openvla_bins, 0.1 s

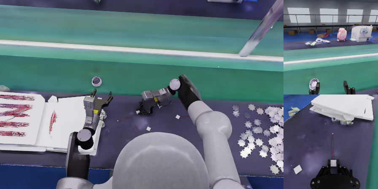R -12 90 1213, -76 52 39, -40 -85 36, 17. L -193 -6 1095, 18 -77 61, 98 17 -7, 69. Camera 1173, 1 -39 -92

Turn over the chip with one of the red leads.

128 127 127 128 128 128 40 128 128 128 128 128 128 255
